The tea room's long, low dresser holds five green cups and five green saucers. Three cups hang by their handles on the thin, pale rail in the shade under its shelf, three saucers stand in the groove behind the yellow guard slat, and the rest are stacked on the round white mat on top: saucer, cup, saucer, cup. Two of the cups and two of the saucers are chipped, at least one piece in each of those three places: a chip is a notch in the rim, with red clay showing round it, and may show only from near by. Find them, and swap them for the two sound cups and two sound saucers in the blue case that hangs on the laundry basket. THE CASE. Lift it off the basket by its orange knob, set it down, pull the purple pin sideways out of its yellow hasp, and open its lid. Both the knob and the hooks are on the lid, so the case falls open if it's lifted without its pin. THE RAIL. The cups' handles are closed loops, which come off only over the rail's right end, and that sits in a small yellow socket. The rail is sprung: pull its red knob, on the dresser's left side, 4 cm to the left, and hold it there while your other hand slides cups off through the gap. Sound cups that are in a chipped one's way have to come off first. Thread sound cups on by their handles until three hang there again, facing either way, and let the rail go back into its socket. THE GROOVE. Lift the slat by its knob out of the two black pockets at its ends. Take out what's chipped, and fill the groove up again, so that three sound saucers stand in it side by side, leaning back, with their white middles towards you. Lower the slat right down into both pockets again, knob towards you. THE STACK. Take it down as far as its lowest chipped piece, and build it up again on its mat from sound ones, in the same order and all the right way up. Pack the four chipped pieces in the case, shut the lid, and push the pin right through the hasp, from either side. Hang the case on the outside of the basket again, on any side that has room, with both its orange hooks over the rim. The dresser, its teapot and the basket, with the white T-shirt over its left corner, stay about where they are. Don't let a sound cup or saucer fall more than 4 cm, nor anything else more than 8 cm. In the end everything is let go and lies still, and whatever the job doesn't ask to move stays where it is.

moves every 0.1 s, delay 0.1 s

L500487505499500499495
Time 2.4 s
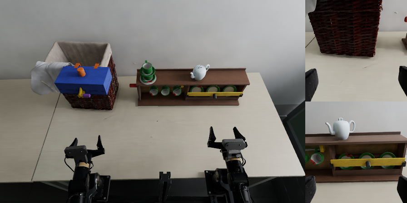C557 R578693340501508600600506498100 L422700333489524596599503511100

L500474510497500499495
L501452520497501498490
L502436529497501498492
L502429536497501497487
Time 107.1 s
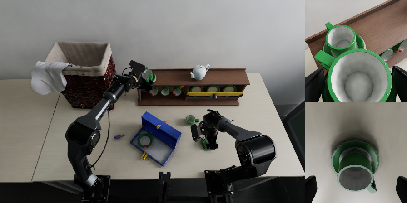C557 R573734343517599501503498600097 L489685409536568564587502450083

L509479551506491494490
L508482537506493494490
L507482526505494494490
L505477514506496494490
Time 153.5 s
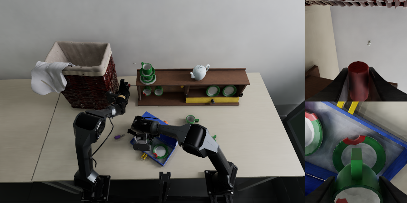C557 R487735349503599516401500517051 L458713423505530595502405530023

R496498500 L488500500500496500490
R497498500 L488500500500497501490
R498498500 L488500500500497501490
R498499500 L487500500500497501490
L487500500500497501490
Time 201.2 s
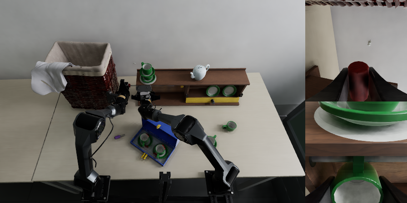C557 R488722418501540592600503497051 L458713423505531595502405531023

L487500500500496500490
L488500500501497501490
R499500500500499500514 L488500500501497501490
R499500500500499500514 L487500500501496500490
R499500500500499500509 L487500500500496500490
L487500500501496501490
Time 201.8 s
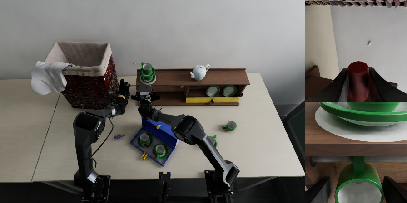C557 R488722418501540592600503497064 L458713423505531595502405531023

L488500500501497501490
L488500500501497501490
R500496488 L487500501501496500490
R500491475 L487500501501496500490
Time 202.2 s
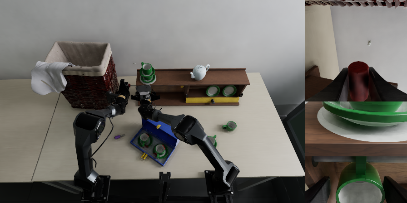C557 R488722418501540592600503498064 L458713423505531595502405531023

R502486467499500500500 L487500500500496500490
R503481464499499501500 L487500500501496501490
R518483472495494501500 L488500501501497501490
R534487481491490501500 L488500500501497501490
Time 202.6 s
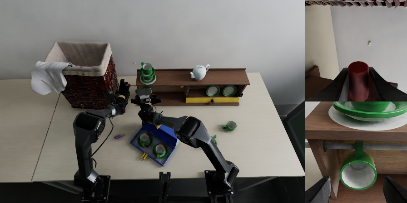C557 R489718408498542591600502501064 L458713423505531595502405531023

R549494486488486500500 L488500500501496500490
R558499488488483499500 L487500500500496500490
R567505483487480496508 L488500500501497501490
R571510479487479495508 L488500500501497501490
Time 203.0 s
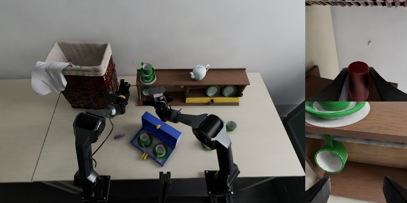C557 R505715403484553583599503516066 L458713423505531595502405531023

R574513475486479493500 L487500500501496500490
R574515473486480491500 L487500500500496500490
R574515470485481489500 L488500500501496501490
R574515469485482487500 L488500500501497501490
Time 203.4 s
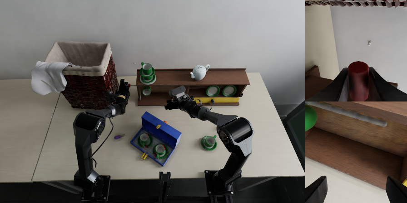C557 R531719396471567569592500538071 L458713423505531595502405531023

R576515466482484486500 L488500500501497501490
R577515465481485484500 L487500500500496500490
R576513464480486483500 L487500501501496500490
R576510465480487482500 L488500500501496501490
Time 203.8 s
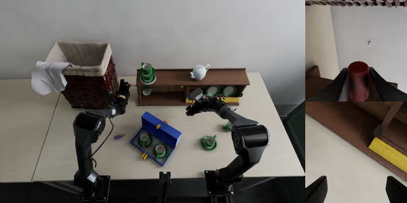C557 R557723386472583549583495555071 L458713423505531595502405531023

R576507467480487482500 L488500500501496501490
R577505467480487481500 L488500500501497501490
R575506467479487482500 L488500500501497501490
R572509468477487482500 L487500500500496500490
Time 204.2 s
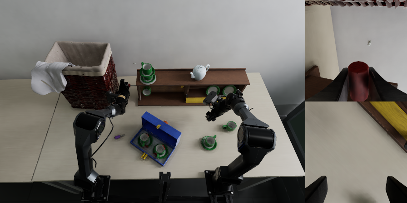C557 R583725376486596526573492568071 L458713423505531595502405531023

R562511471478488485500 L487500500500496500490
R553511475480489487500 L488500500501497501490
R537510482485492491500 L488500500501497501490
R525509488489494493500 L487500500500496500490
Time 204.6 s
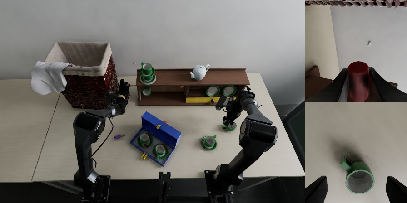C557 R604727367502600504562496579071 L458713423505531595502405531023

R513506494494497497500 L487500500501496500490
R505504498497499499500 L488500500501496501490
R501502500 L487500500501496500490
L488500500501497501490
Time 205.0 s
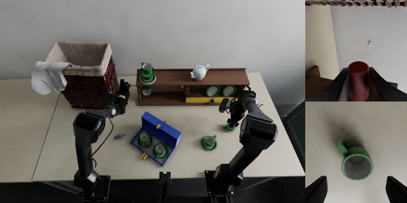C557 R609729365507600497558498581071 L458713423505531595502405531023

R500502500 L488500501501496501490
R499502500 L487500501501496500490
L488500500501497501490
L488500500501496500490
L487500500501496500490
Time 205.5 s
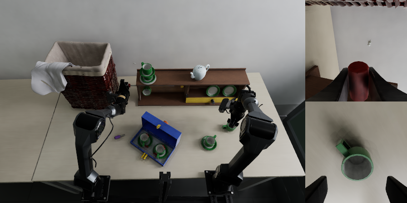C557 R609729365507600497558499581071 L458713423505531595502405531023

L488500501501497501490
L488500500501496500490
L487500500500496500490
L488500501501497501490
R501511500500497500500 L488500500501497501490
R502521499500495501500 L487500500501496500490
R503528499500494500500 L487500501501496500490
R503531499501495500500 L487500501500496501490
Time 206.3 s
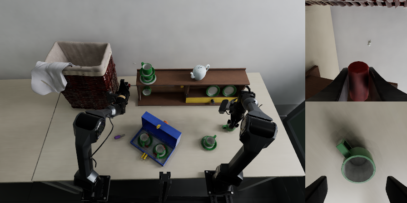C557 R609732365507600495556500583071 L458713423505531595502405531023

R502529499 L488500500501496500490
R502526499 L488500500501497501490
R502522499 L487500501501497501490
R502520499 L487500500500496500490
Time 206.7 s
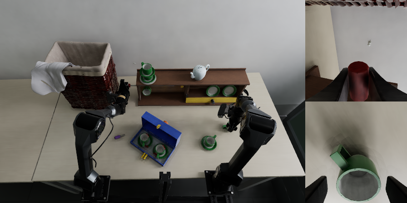C557 R610741365506600496554500584071 L458713423505531595502405531023

R501513499 L487500500500496500490
R501507498 L488500500501497501490
R501503498500499499492 L488500500501497501490
R500503498500499499492 L487500500500496500490
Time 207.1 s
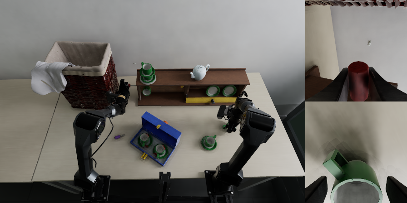C557 R610745365506600497554499584070 L458713423505531595502405531023

R500503498500499499485 L488500500501496500490
R500503498500500499485 L488500501501497501490
R500502498499500500485 L488500500500497501490
R500501499500500500485 L487500500500496500490
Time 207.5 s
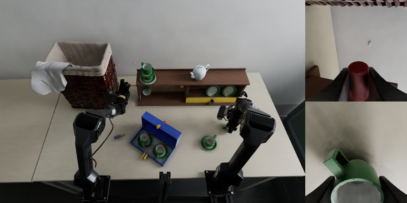C557 R610745365506600496553500585052 L458713423505531595502405531023

R500501499500500500492 L487500500501496500490
R500501499500500500492 L488500500501497501490
R500501499500500500492 L488500501501497500490
L488500500501496500490
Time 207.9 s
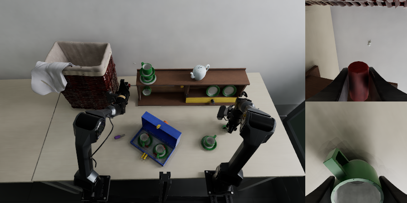C557 R610745365506600497553500585052 L458713423505531595502405531023

L487500500500496500490
L488500500501497501490
L488500500501496501490
L487500500501496500490
L488500500501497501490
L487500501500496500490
L487500500501496500490
L488500500501497501490
L487500500500496501490
L488500500501496500490
L488500500501497501490
R499489500 L488500500501497501490
R498478500 L487500500500496500490
R489472504504506503490 L487500500501496500490
R480468510510512505490 L488500500501497501490
R462468521517521509490 L488500500501496501490
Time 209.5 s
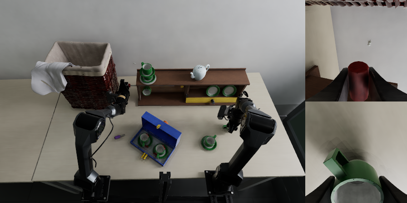C557 R610741364506600498555499584052 L458713423505531595502405531023

R447470527521527513490 L487500501501496500490
R437473533524531516490 L488500500501497501490
R434474537525532518490 L488500500501496500490
R432476538525532519490 L487500501500496500490
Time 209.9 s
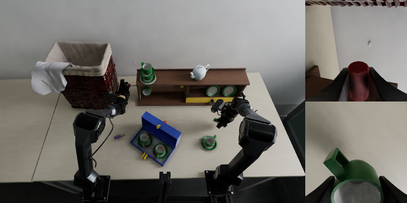C557 R593735370495599516577493564052 L458713423505531595502405531023

R432476538525532520490 L488500500501497501490
R433475538525532521490 L488500500501497501490
R434474538525531523490 L487500500501496500490
R436474538525530524490 L487500500500496500490
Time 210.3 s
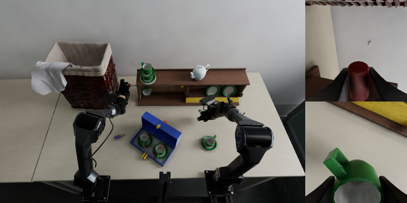C557 R571732379486590542594499533052 L458713423505531595502405531023

R439473538526530524490 L488500500501496501490
R443473537525529525490 L488500500501497501490
R446476536525529526490 L488500500501497501490
R451477536525527526490 L488500500501496500490
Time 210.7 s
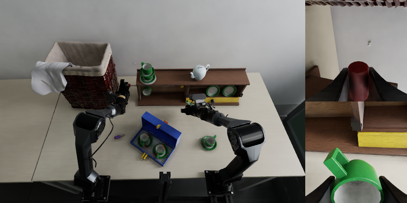C557 R550728390485572568598518503052 L458713423505531595502405531023

R457478536525525524490 L488500500501496500490
R468479535522523522490 L488500500501497501490
R476478534521520520490 L488500501501497501490
R483479527517514515490 L487500500500496500490
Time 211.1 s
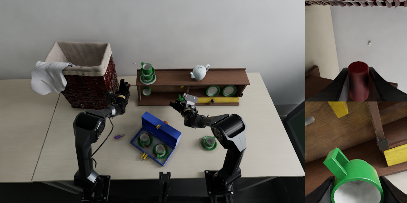C557 R537726399491552585590541484052 L458713423505531595502405531023

R488481521513511512490 L488500500501496500490
R492483514509506507490 L488500501501497501490
R494485510506503505490 L487500500500496501490
R494486507504501504490 L488500500501496500490
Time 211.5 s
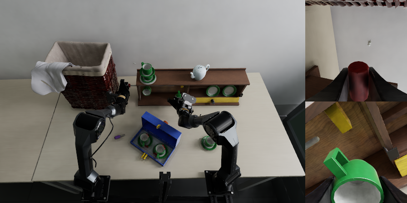C557 R535725404497542591584551479052 L458713423505531595502405531023

R493486507504501503490 L488500500501497501490
R493486507504501503490 L488500500501497501490
R493486506504501503490 L488500500501496500490
R495489505503500502490 L487500500500496500490
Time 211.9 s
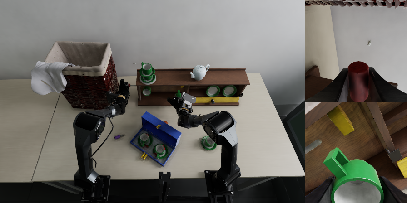C557 R534723405497540592582553479052 L458713423505531595502405531023

R497493503 L488500500501497501490
R499495501 L488500501501497501490
R500496501 L487500501501496500490
R500497500 L487500500500496500490
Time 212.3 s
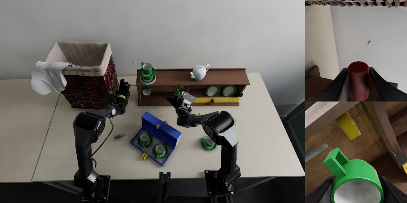C557 R534722406497539592582554480052 L458713423505531595502405531023

R500497500 L487500500501496500490
R500498500 L488500500501496501490
L488500501501496501490
L488500500501497501490
L487500500501497501490
R501500512 L487500500501496500490
R503499524 L487500501501496500490
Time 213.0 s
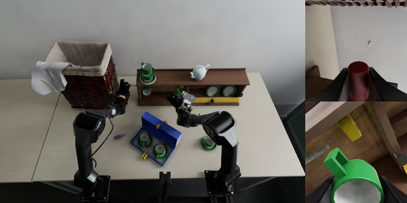C557 R533721406497538592582554480052 L458713423505531595502405531023

R502501529 L488500500500496501490
R503507527 L488500500500497501490
R499510519497499498490 L488500501501497501490
R497509515498500498490 L488500500501496500490
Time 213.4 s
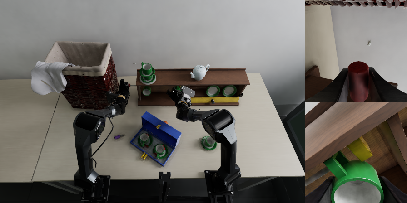C557 R533719415497537593581556481052 L458713423505531595502405531023

R490508508 L488500500501496500490
R486507504 L487500500500497501490
R478505502 L487500501501497501490
R469504501 L487500501501496500490
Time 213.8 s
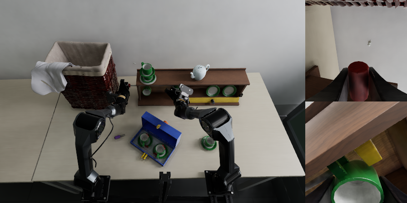C557 R531721418498538592581555480052 L458713423505531595502405531023

R465503501 L488500500501496500490
R465503501 L488500500501497501490
R466503501 L488500500501497501490
R466504501 L488500500500496500490
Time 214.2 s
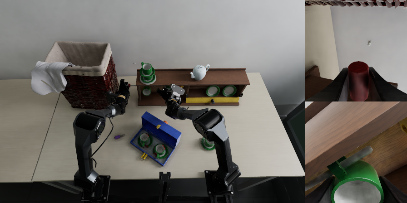C557 R517721418497538592581555480052 L458713423505531595502405531023

R468503501 L487500501500496500490
R470504501 L488500500501497501490
R479507503 L488500500501497501490
R487509504 L488500500500496500490
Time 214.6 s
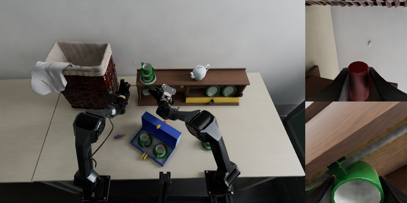C557 R508720418497538592581555480052 L458713423505531595502405531023

R494508503 L488500500501496500490
R499508502 L488500501501497501490
R500507501 L487500501501497501490
R500507500 L488500500500496500490
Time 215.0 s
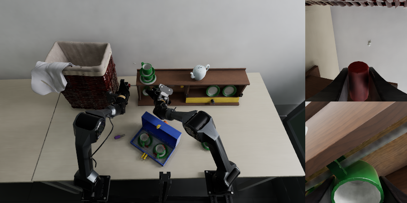C557 R505721419497538593581555480052 L458713423505531595502405531023

R500507500 L487500500501496500490
R501507500 L488500500501497501490
R501505500 L488500500501496500490
R500503500 L487500501501496500490
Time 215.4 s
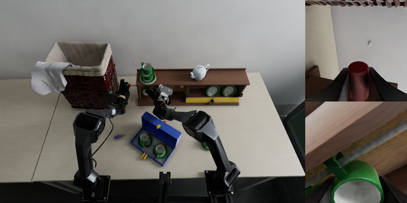C557 R505722419497538592582554480052 L458713423505531595502405531023

L488500500501497501490
L488500500500496500490
L487500501501496500490
L488500500501497501490
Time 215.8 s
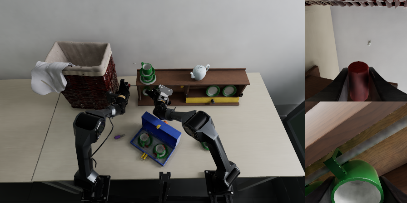C557 R505723419497539592582554480052 L458713423505531595502405531023

L488500500501497500490
R500499500500499501514 L488500500501496500490
R500499500500499501513 L487500500500496500490
R500500500500499501509 L487500501501496501490
L488500501501497501490
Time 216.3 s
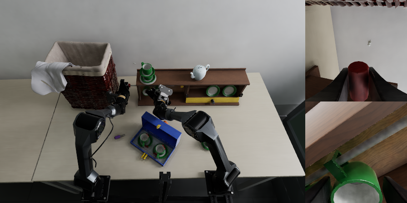C557 R505723419497538592581554480063 L458713423505531595502405531023

L488500500501497501490
L487500500501496500490
R501497487 L487500500500496500490
R501492475 L488500500501496500490
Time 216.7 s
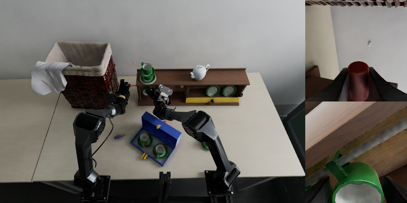C557 R505723419497538592582554480064 L458713423505531595502405531023

R501488466499500501500 L488500500501497501490
R501485462499499502500 L487500501501496501490
R516491462492498508500 L487500501501496500490
R531498464486497514500 L488500500501497501490
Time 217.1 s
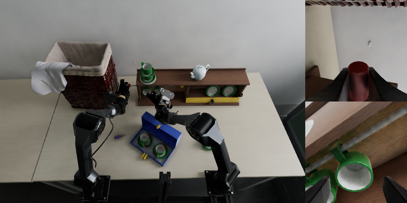C557 R506719408494540591582554481064 L458713423505531595502405531023

R546507460479497519508 L488500500501497501490
R554511457476496521508 L488500500501496500490
R557513452473497521500 L487500500500496500490
R557513450472498519500 L487500501501496501490
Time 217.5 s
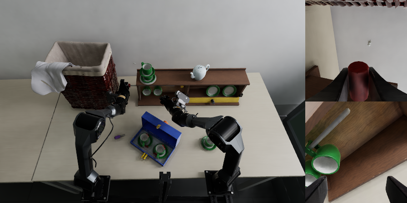C557 R522720395482558580570564469071 L458713423505531595502405531023

R556511448471501515500 L487500500501496501490
R555510446471503512500 L488500500501497501490
R553508444469507508500 L488500500501497501490
R555508442467510505500 L487500500501496500490
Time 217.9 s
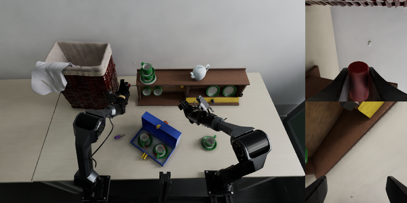C557 R542721379471575559557563448072 L458713423505531595502405531023

R556510441465512500500 L487500500500496500490
R554510440465513499500 L488500501501496500490
R549511442465514498500 L488500500501497501490
R546509447467514497500 L488500500501497501490
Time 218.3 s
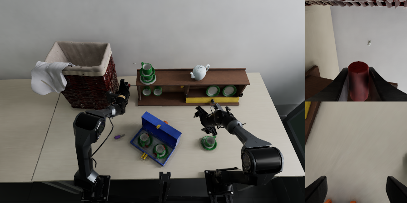C557 R561724360477593530547538420072 L458713423505531595502405531023

R536509457472512497500 L488500500501496500490
R529510465475511498500 L487500500501496500490
R519509476482508499500 L487500500501496501490
R512509484486506500500 L488500501501496501490
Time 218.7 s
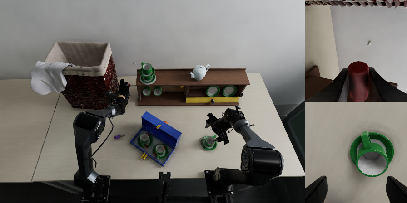C557 R573727346483599504536510407072 L458713423505531595502405531023

R505505492492503500500 L488500501501497501490
R502503497495502500500 L488500500501497501490
R500501500497501501500 L487500500500496500490
L488500500500496500490
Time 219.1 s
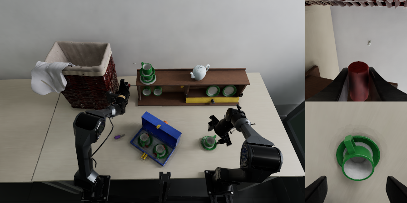C557 R576728343484599497533502406072 L458713423505531595502405531023

L488500500501497501490
L488500501501497501490
L488500500501496500490
L487500500500496500490
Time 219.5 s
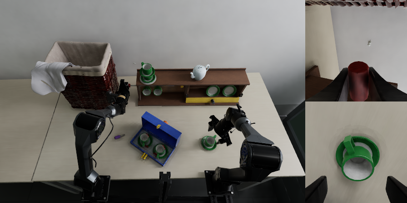C557 R576729343484599495533501406072 L458713423505531595502405531023

L487500500501496501490
L488500500501497501490
L488500501501497501490
L488500500501496500490
L488500500501496500490
R498510499500501500500 L488500500500497501490
R496520498500502500500 L488500500500497501490
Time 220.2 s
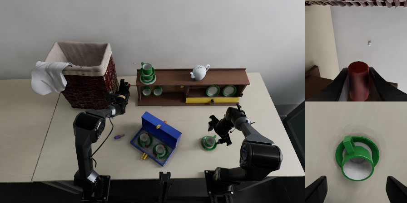C557 R576729343484599495533500406072 L458713423505531595502405531023

R495527497 L488500501501496500490
R495529498501502499500 L487500500501496500490
R495526498 L487500500501497501490
R495525499 L488500501501496501490
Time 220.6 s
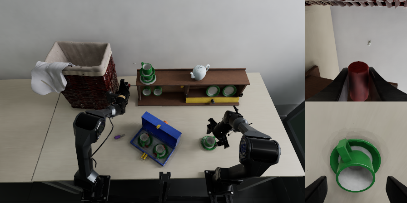C557 R575736342484598494531499405072 L458713423505531595502405531023

R496521498 L488500501500496500490
R496519498 L488500500501497501490
R497512498 L488500500501497501490
R498507498 L487500500501496500490
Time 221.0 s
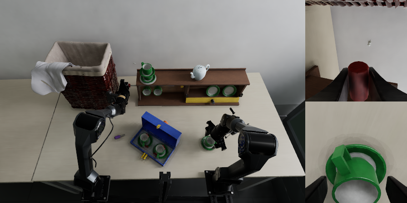C557 R574742342484599494529499404072 L458713423505531595502405531023

R498503498501499500492 L488500500501496500490
R498503498500499500492 L488500500501497501490
R498503497500499500485 L488500501501497501490
R499502497500499500485 L488500500500496500490
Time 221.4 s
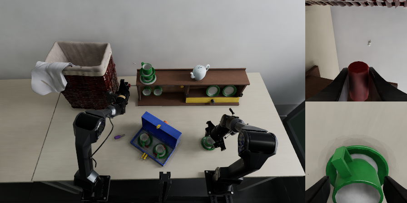C557 R574743342484599495529500404062 L458713423505531595502405531023

R499502498500499500485 L488500500501496500490
R499501499500499500485 L488500500501497501490
R499501499500499500492 L487500500500496501490
R499501499500499500492 L487500501500496500490
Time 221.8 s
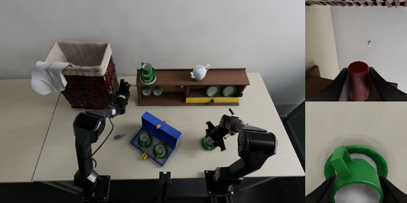C557 R574743342484599495529500404051 L458713423505531595502405531023

R500501499500500500492 L488500501501497501490
L488500500501497501490
L487500500501496500490
L487500500501496500490
L488500500500496501490
L488500501501496501490
L488500500501497501490
L488500500501497501490
L487500500500496500490
L487500500500496500490
L488500501501497501490
L488500501501497501490
L487500500500496500490
R500489500 L487500500500496500490
R499477500501500500490 L488500500501497501490
R494470510509495499490 L488500501501497501490
